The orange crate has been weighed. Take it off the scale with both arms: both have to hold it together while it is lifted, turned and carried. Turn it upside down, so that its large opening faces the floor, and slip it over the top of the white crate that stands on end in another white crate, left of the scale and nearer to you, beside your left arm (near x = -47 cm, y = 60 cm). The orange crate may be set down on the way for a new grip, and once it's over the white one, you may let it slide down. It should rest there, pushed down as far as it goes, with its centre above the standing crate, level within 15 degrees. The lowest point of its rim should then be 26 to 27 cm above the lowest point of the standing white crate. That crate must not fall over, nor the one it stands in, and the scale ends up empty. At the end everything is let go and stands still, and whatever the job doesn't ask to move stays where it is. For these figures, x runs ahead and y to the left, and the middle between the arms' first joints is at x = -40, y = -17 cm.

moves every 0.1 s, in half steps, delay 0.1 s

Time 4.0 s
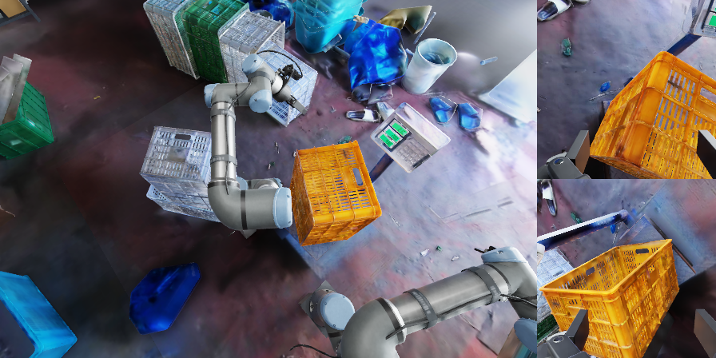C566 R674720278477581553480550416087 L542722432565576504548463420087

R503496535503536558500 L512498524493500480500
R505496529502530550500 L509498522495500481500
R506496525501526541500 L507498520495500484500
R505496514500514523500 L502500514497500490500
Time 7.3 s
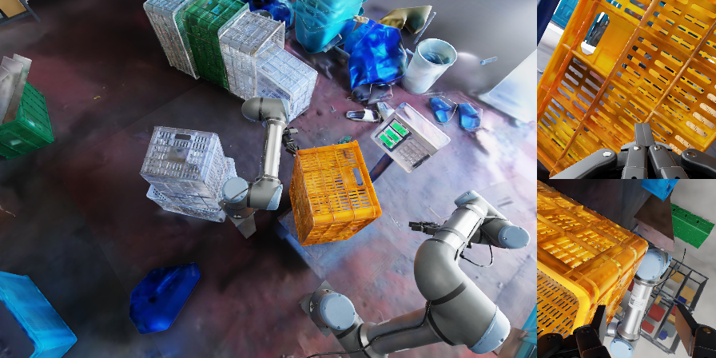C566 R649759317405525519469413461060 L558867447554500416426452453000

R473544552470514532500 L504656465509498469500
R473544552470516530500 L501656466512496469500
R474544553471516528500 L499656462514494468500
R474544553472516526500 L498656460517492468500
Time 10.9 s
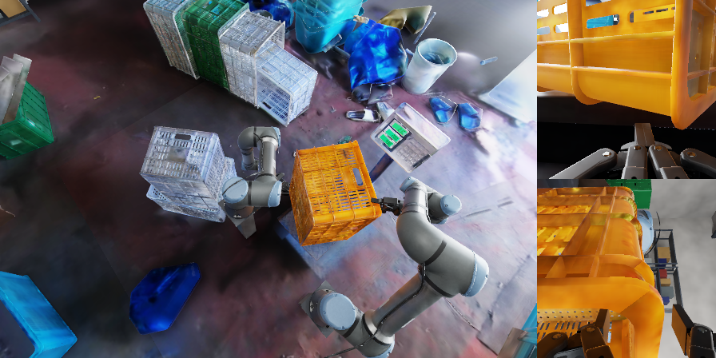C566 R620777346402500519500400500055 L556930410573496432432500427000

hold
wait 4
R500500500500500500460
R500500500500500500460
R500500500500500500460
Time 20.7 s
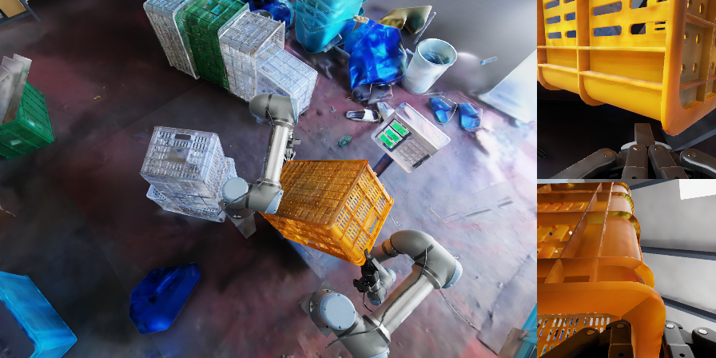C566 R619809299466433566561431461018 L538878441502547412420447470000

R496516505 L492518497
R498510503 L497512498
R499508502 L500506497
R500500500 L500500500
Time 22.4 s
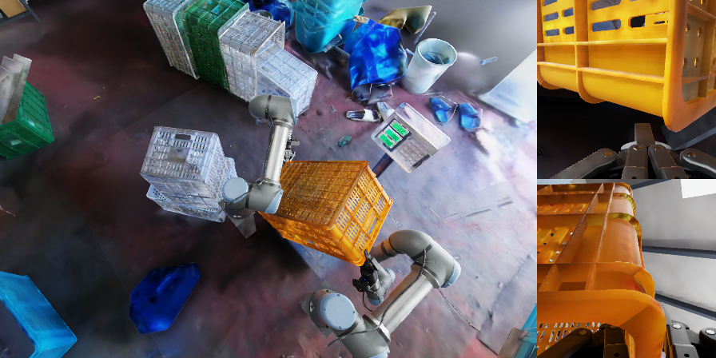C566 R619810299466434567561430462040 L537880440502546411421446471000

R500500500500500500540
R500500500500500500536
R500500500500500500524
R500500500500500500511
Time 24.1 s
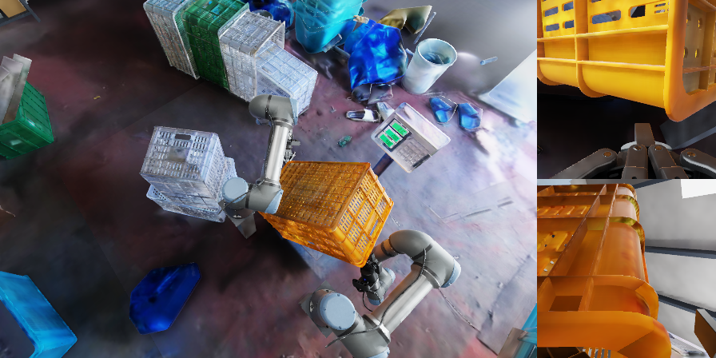C566 R619811299466434567561430462088 L537880440501547412422445470000

R510520493493500487500 L510488493
R513522493492500484500 L512486491504500505500
R519526489491500483500 L515484491504500505500
R520530487492500481500 L517482491505500506500
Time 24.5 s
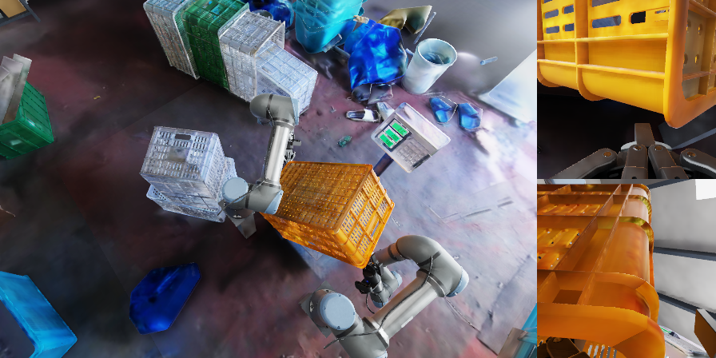C566 R621814298460441570554423466088 L539878439500549413424443469000

R525536484490500480500 L519480489505500506500
R529542482490498477500 L518480486507500508500
R541552476488498476500 L522478484507500510500
R546558473485500476500 L525476484507500513500
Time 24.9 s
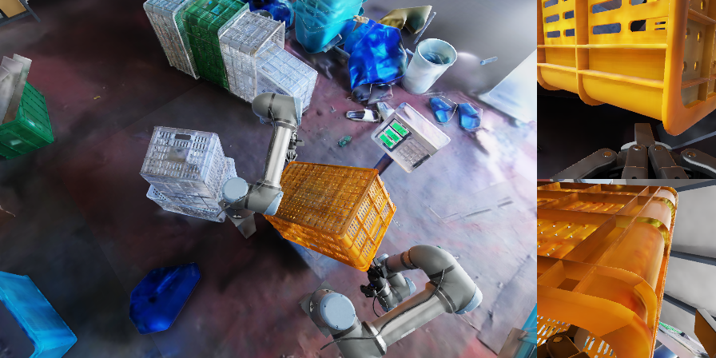C566 R626822294452451573543415471088 L542874437497552415427441466000

R553566467486500479500 L529472482509502515500
R554568466487500480500 L529472482511502516500
R557572465493500487500 L530474480511500516500
R556572467495502494500 L530476480511500516500
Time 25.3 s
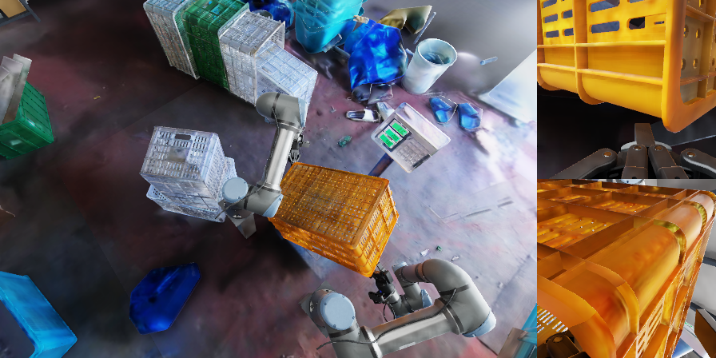C566 R636834288447463576532408478088 L547869434492556418432436463000

R552576469498502503500 L531476479511500516500
R549580469498500509500 L531476479511500516500
R542580474499500514500 L531478479509500515500
R537580478498502516500 L531480479509500515500
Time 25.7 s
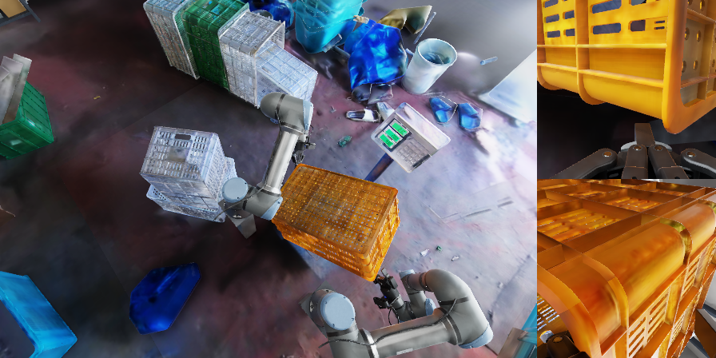C566 R645848283448462577535409479088 L553865430486560422439432459000

R532576484495502516500 L529484479507500513500
R530574488492502517500 L526486482509500512500
R526568490491500518500 L522488484507500510500
R523564493491500518500 L521488486507502510500
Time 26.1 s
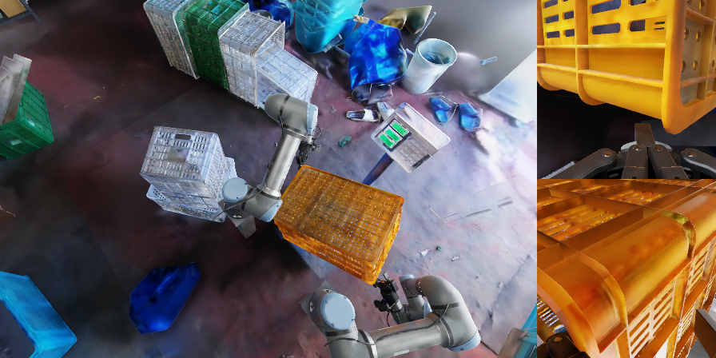C566 R651861281453460579544412482088 L558862427482563425444430455000

R519556495492498517500 L518490486505500509500
R518552496491500515500 L517492488504500508500
R512544497492500514500 L515494491505500506500
R511540499492500514500 L513496493504500505500
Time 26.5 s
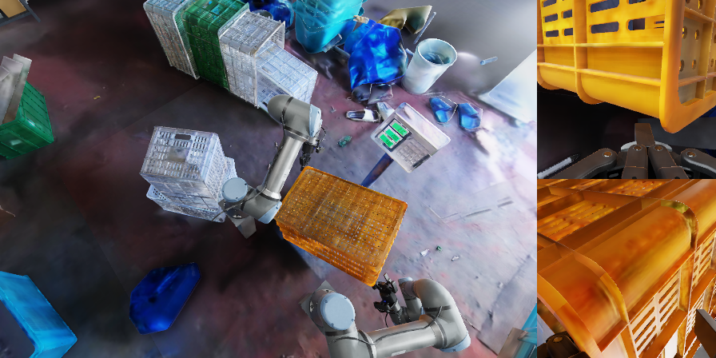C566 R655870280457461581552416487088 L561861425478564427448429453000

R508532499494498511500 L510496493504502505500
R507530498495500509500 L509496495
R503518500496500505500 L505496496
R500510500 L503498500
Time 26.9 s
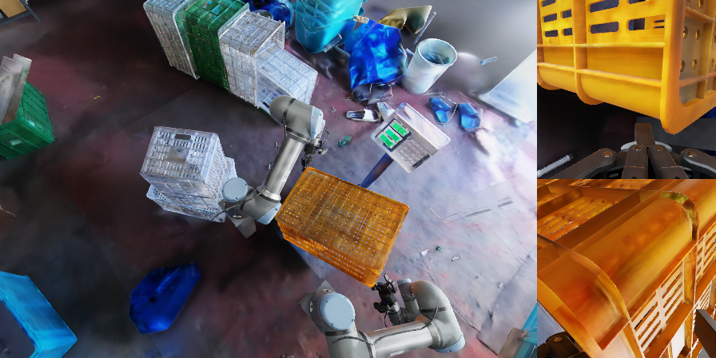C566 R656875279458461582556418489088 L562860424476565428449428452000

hold
hold
hold
R503510500498500503500 L506498495502500501500
R506518499498500506500 L510496493502500504500
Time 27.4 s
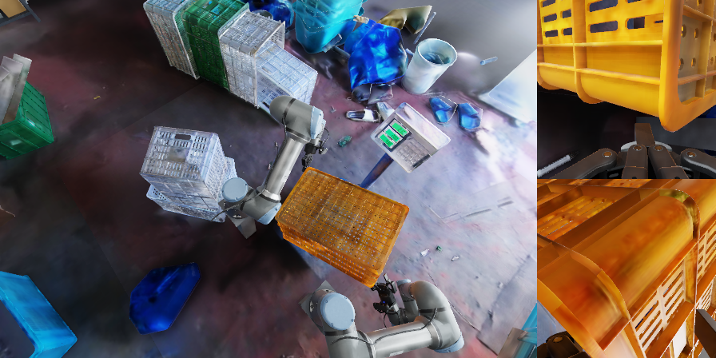C566 R656875280458461582557418490088 L562860424476565428449428452000

R508530499494498511500 L516494489504500505500
R507536498493498512500 L516494489504500505500
R508546499489496514500 L517494488505500506500
R508550499489498514500 L517494488505500506500
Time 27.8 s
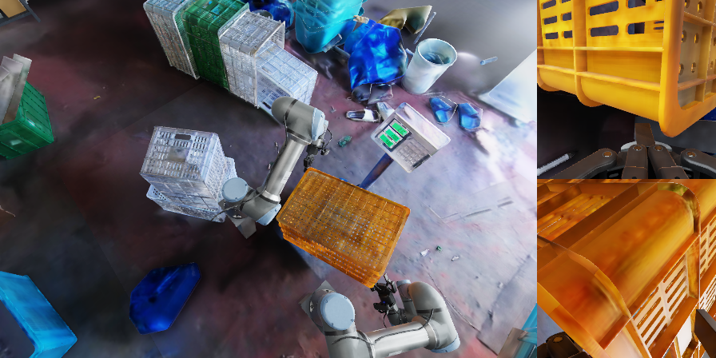C566 R658881279460462583562422494088 L565859422474566429452428450000

R511560499487496517500 L520494487507500508500
R511564499487496520500 L521494486505500509500
R510574500486494522500 L525494484507500510500
R510576500483496522500 L525494484507500510500
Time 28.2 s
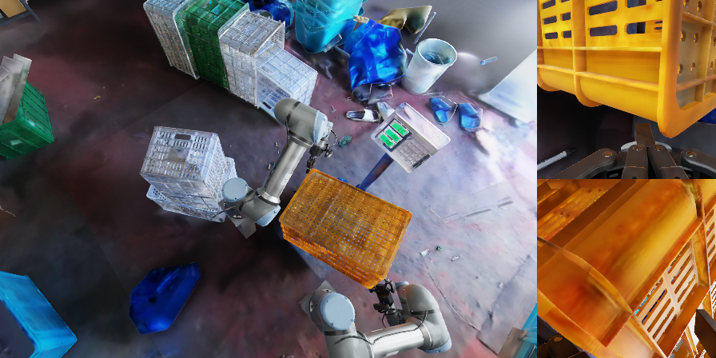C566 R661892279462464585570429502088 L569858420470567432456427447000

R507580500483496522500 L526496482507500510500
R507578500483496519500 L527494485505500509500
R504572501484496518500 L524496485505500509500
R502566501485496516500 L517498488505500509500
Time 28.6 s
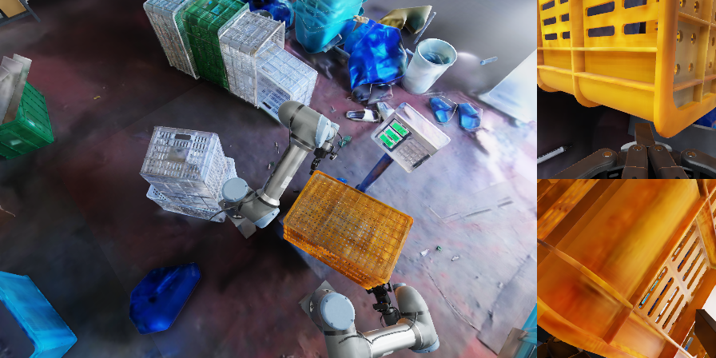C566 R662906280463469588578439511088 L573857417466568435460427444000

R502558501487498513500 L514502488505500509500
R500554503489498511500 L511502489504500508500
R499544502490500510500 L509502492504500505500
R497540500491498508500 L506502492504500505500
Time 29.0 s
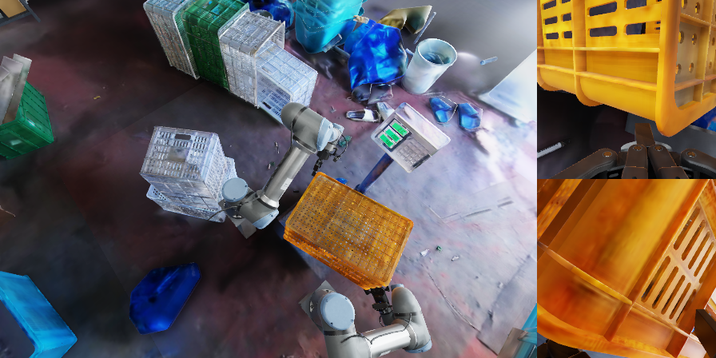C566 R663916280464473590582446517088 L576857415463568437464427442000

R497532500492500507500 L506502495
R497526500495498506500 L506502495
R501522498496500499500 L500502500
R501522496498498493500 L494502501
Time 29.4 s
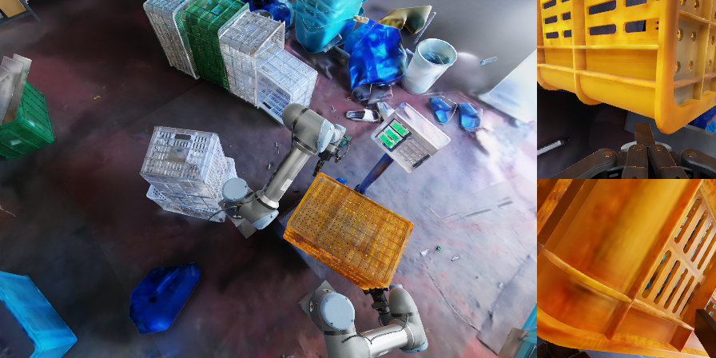C566 R663921280465476590584449519088 L577856414462569438465427441000

R505522494497498485500 L489502504
R512522491496498482500 L488502506
R518514486497498478500 L485502509
R522508481500498477500 L484502511
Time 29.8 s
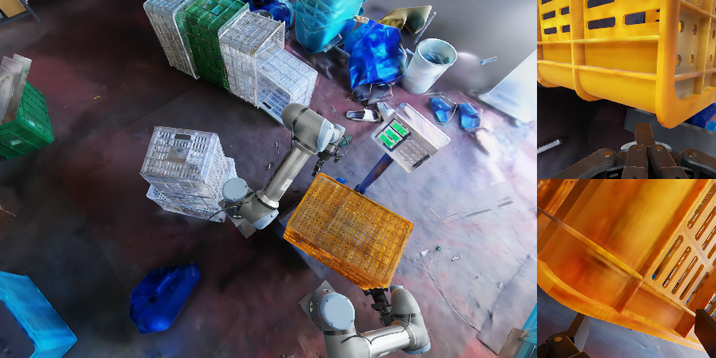C566 R664925279461482590578441521088 L575857415462568438465427441000

R523500480504498478500 L483502512
R524498478505498481500 L483500512
R523496480506498479500 L483500512
R521496479506496479500 L482500514
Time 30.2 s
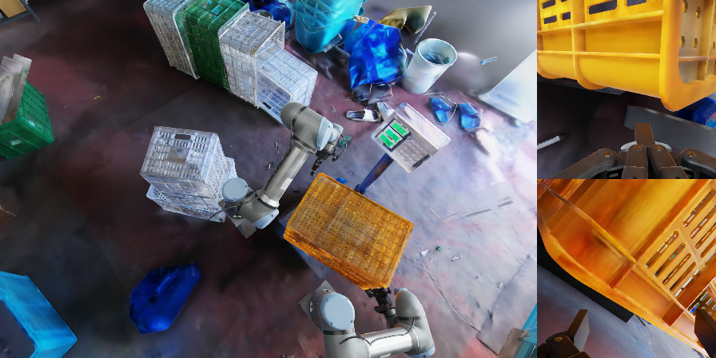C566 R669925275458485589569431521088 L572857417462568438465427441000

R520494480507496478500 L482500514
R520494480506496479500 L483498512
R519492482507496480500 L484498511
R516492482508494483500 L487500510
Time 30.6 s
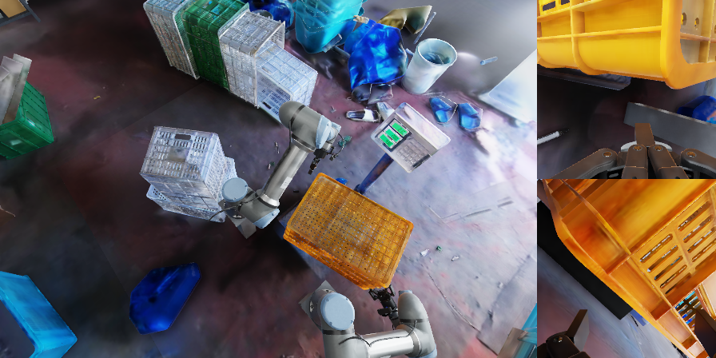C566 R672923272454487588559422520088 L570857419462568438465427441000

R511494489506496489500 L491500508
R500500493 L495500504
R497502498
hold
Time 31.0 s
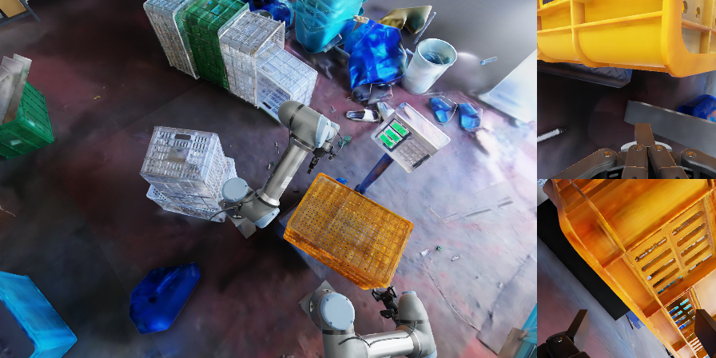C566 R674922271451487586555418519088 L569857419462568438465427441000

hold
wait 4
R512498491 L483482515499498502540
R527494481 L465464529497498500540
R535494481503502492500 L435444546491494498540
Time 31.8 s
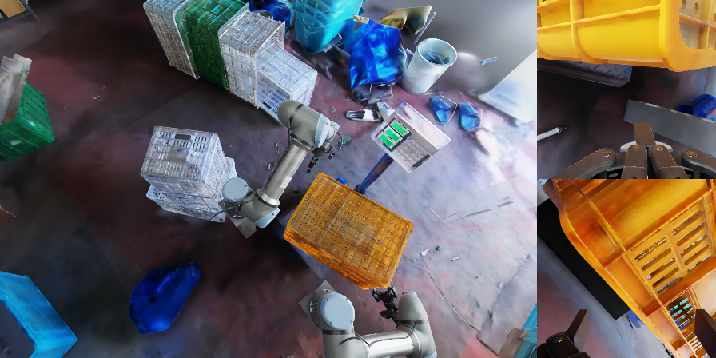C566 R676922269452487587555418519088 L566854422462568437466426441013

R527498488505502484500 L420438552485492496540
R514500501511502473500 L390426554478484493540
R509500505513502467500 L374418552473482489540
R504494511518504461500 L355408545469476484539
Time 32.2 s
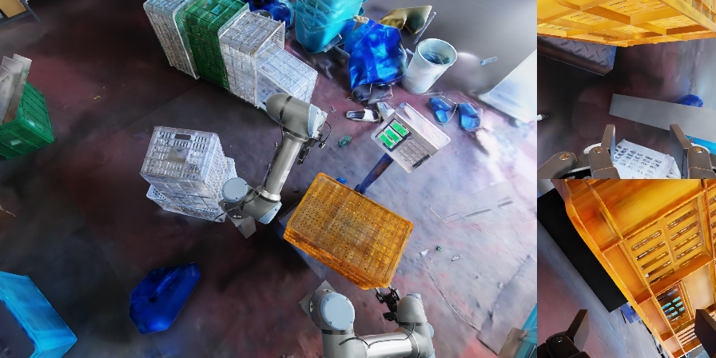C566 R679922268451489587543411513088 L548841431470561426467421448060

R501494511519504459500 L352408538468476483528
R500492513521504456500 L350404531470472477516
R500492513520502455500 L353402531472470474500
R499490514521500453500 L354400532476468469500
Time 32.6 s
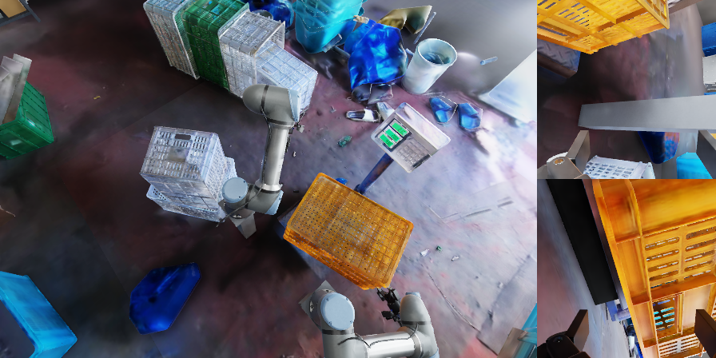C566 R678922270451491586518402501088 L521824438491548413464417458087

R499490514521500453500 L354400536480466467500
R499492514521498453500 L356402543490466464500
R499492512521498453500 L357402552498466466500
R502492514523496454500 L358406557506468469500
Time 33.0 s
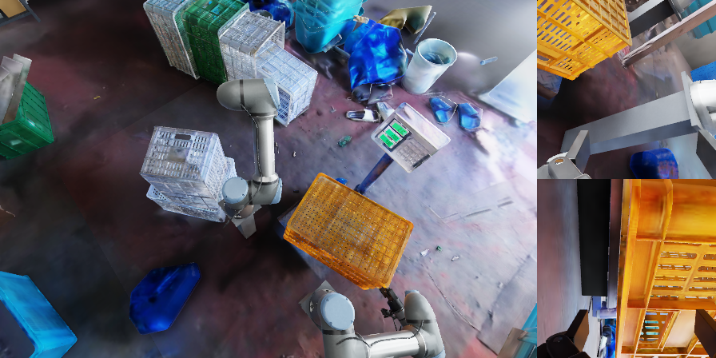C566 R677921272448495585490401488088 L495806445519539410455422456087

R502492514523494454500 L357408562511468473500
R505494516523492454500 L356412563517470475500
R507496518521490456500 L356412563521472479500
R511498519521490456500 L352414561525474484500
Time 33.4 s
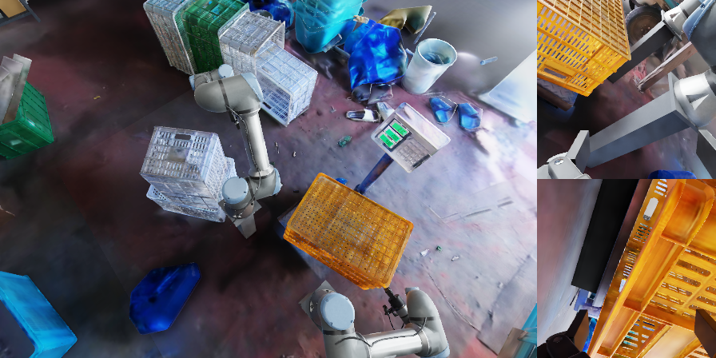C566 R677920275444498582464411474088 L469790456542542420453434441087

R513500520521488456500 L351412559527476488500
R516500522524486455500 L350412554530478493500
R516502522523484457500 L351410549532480497500
R519506525523484457500 L351406542533482503500
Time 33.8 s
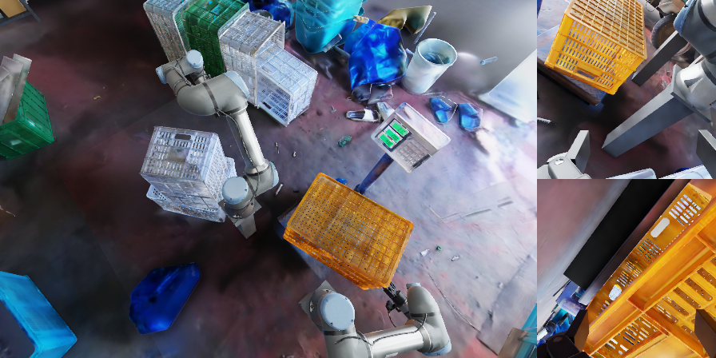C566 R679921278437503578444428458088 L441774466555553436460449424087

R516510525522484459500 L352404538532484504500
R525508530524480458500 L353398531534486508500
R524510531523480460500 L354396526535486510500
R524512534523478460500 L357390519535488514500
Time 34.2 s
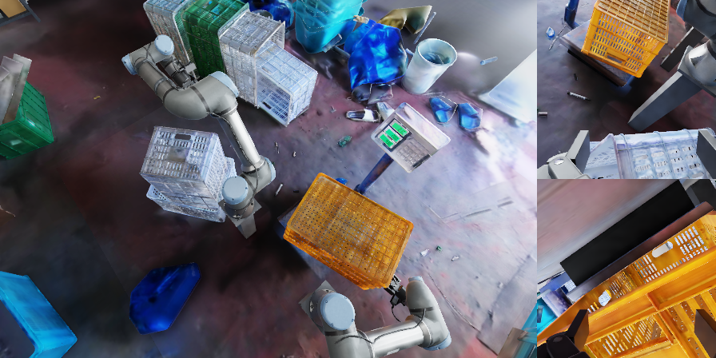C566 R683923283430510571434451442088 L415757472558568454470465411087

R523514535522478461500 L359386513535488517500
R526514538521476463500 L364380506534490521500
R526516538520476465500 L368378502535492524500
R525514537517476468500 L378374495533494526500
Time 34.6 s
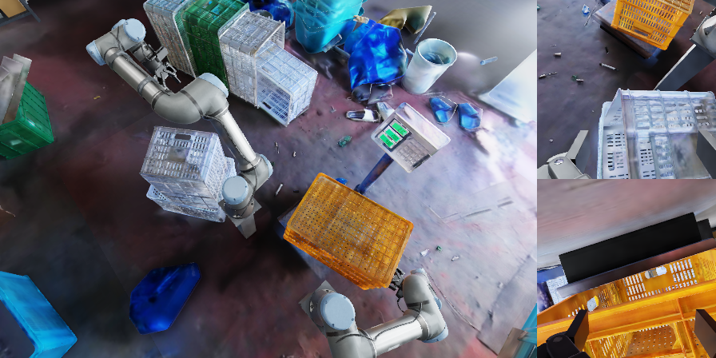C566 R687925289424518563435475428088 L390734474550583474479483404087

R522514537518478471500 L385374489532494527500
R519510535514480475500 L405386485528494526500
R517510533513482477500 L420396486525494527500
R511506531509486482500 L441418488519496522500
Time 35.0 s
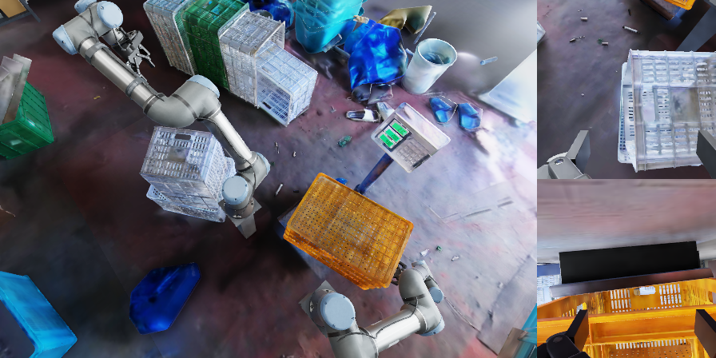C566 R691927296420526554442493419088 L372713471536593492484498401087

R505506529508488486500 L453426489515498519500
R501502518505492494500 L476460495508500509500
R504500508502496497500 L488486499
L499506502
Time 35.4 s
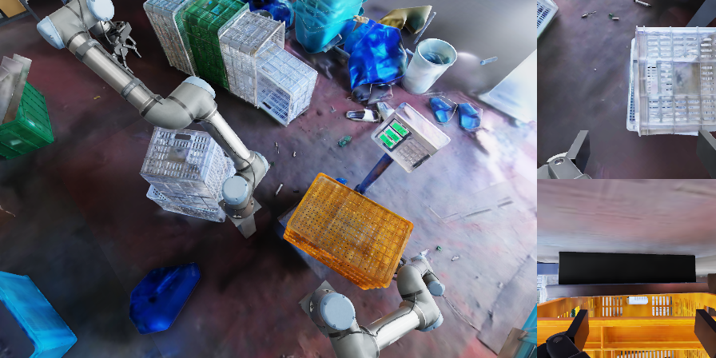C566 R692928299419529551447500415088 L366703470528596499485503401087

L499504502
L499506502
hold
hold
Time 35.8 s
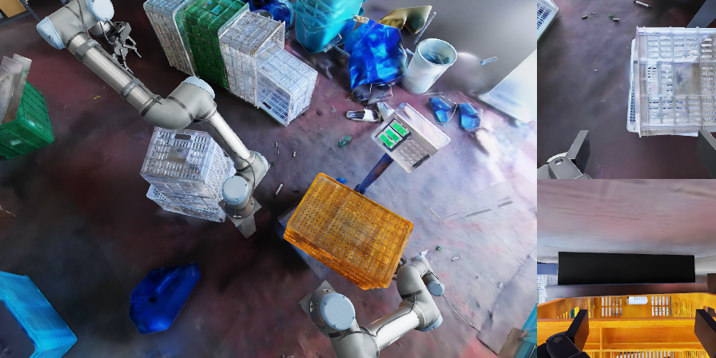C566 R692928299419529551447499415088 L366703470528596499485503401087

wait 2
L509466502508498506500
L538370499529494518500
L591234487558492537500
L578280487546494528500
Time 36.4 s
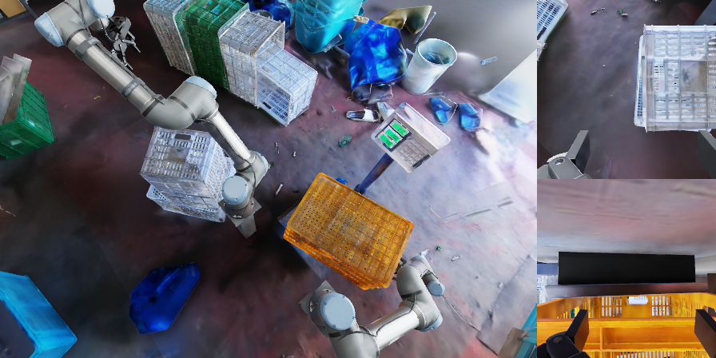C566 R692928299419529551446499416088 L371684470519597515487517402087

L634222467561498539500
L713168442575502550500
L698198440566502548500
L758214421565508553500
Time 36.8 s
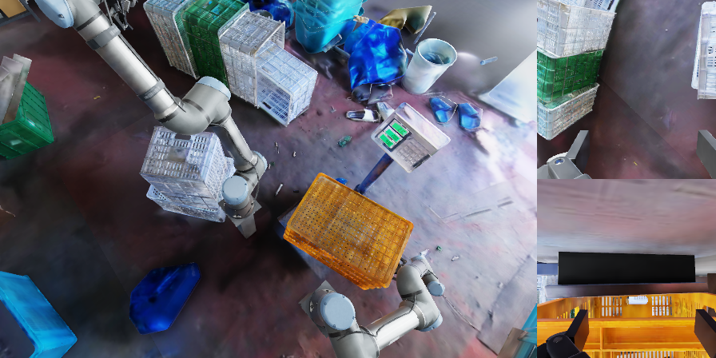C566 R692928299419529551446499416088 L404627461491583555476552418087

L651354452535506530500
L790270408558514552500
L669386448531508529500
L784340413547516547500
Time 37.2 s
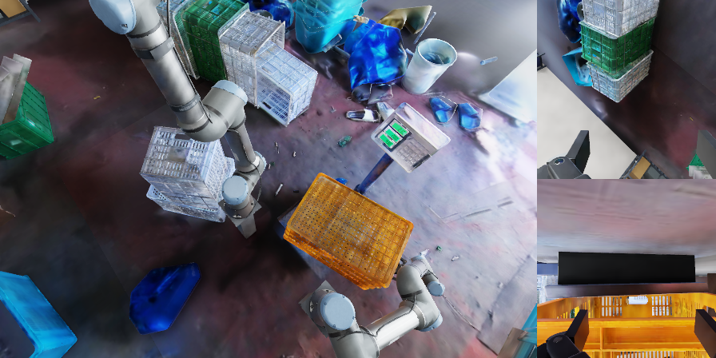C566 R692928299419529551446499416088 L444595449477560577456564437087

L764390423538516542500
L732408431534514538500
L630462462517508521500
L541490489505502506500
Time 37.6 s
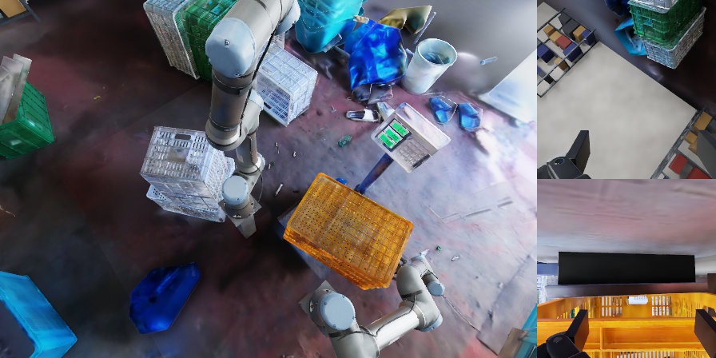C566 R692928299419529551446499416088 L477581439474541587440564452087

L535492491
hold
hold
hold
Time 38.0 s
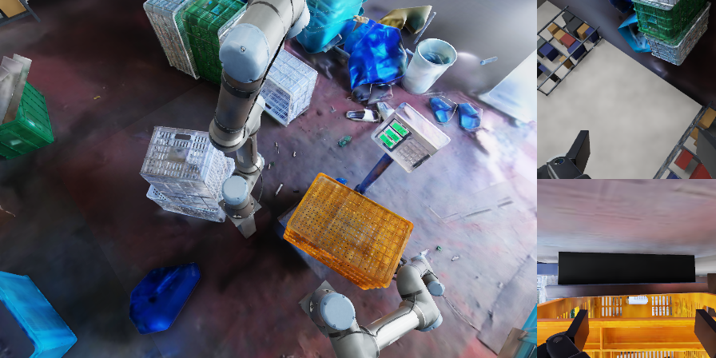C566 R692928299419529551446499416088 L482580438473539588438563453087

L511500499501502498500
L538498496504506501500
L578496494509512502500
L619498493515518504500
L657502489519524505500
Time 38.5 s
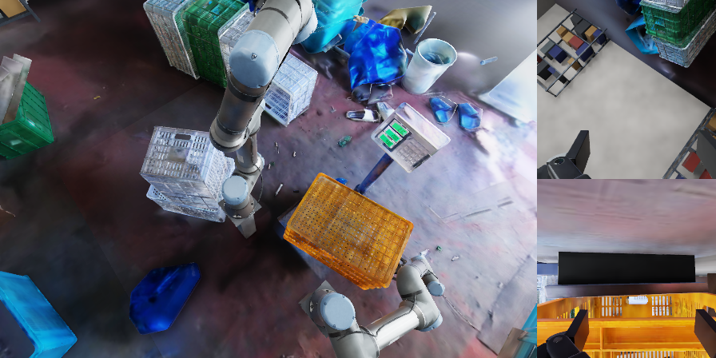C566 R692928299419529551446499416088 L493579437479535591435565460087

L688512488524530508500
L707524487525534510500
L725542486527536511500
L728560486527538511500
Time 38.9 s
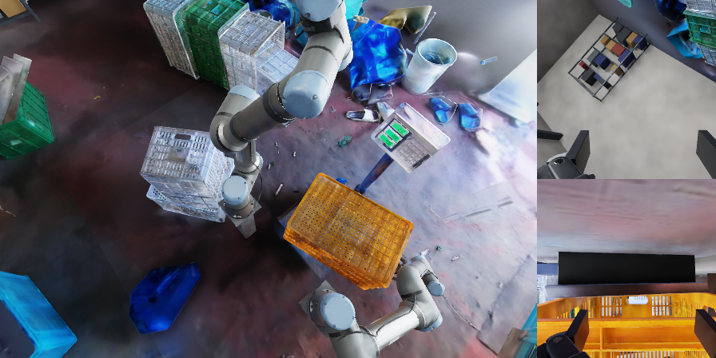C566 R692928299419529551446499416088 L530583435497519598426565485087

L731580486527540514500
L722596484528542516500
L703610485526542515500
L685620483525540517500
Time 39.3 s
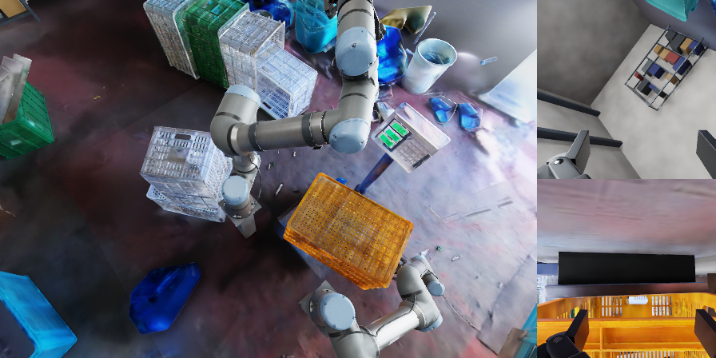C566 R692928299419529551446499416088 L571600432521503598420558516087

L656624484522538514500
L629622486519534515500
L604614486516530512500
L577598489513524510500
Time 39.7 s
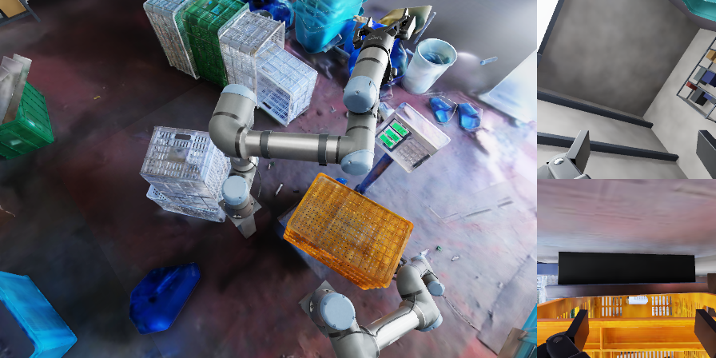C566 R692928299419529551446499416088 L596622429543494590422547540087

L555576491510518507500
L532548494506512505500
L515522497503506502500
L504506498
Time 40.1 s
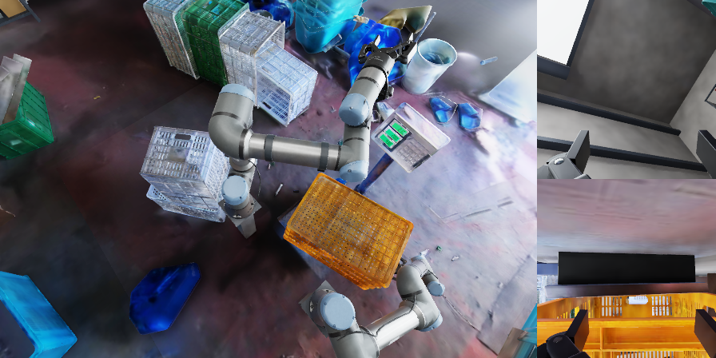C566 R692928299419529551446499416088 L604632428551491586424542549087

hold
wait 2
L489524501505504509500
L478548503509508517500
L476580502515514529500
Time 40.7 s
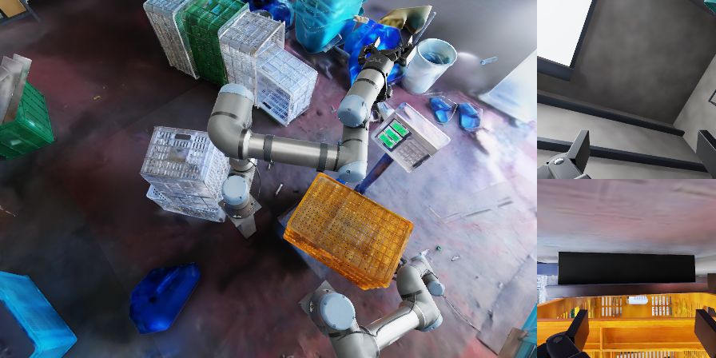C566 R692928299419529551446499416088 L602636428553491584423537552087

L483594499516516532500
L491620495518518539500
L496634492518520539500
L501652486517522543500
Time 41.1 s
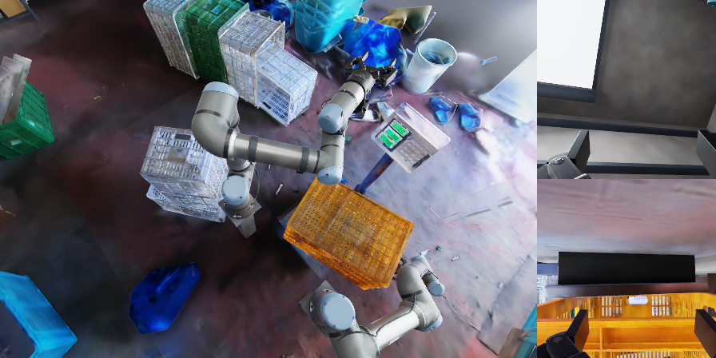C566 R692928299419529551446499416088 L600656427564496577424513563087

L505656484517522543500
L506660479514522544500
L506658479514522541500
L504660475512522540500
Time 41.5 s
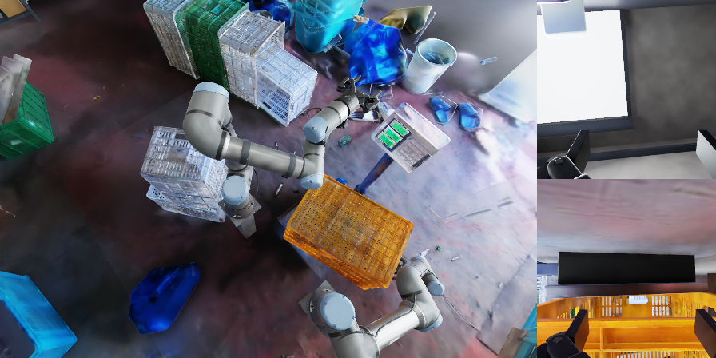C566 R692928299419529551446499416088 L601685424573508567434488574087

L504660475512522540500
L501662473510522540500
L498660473507522540500
L492660471505522539500
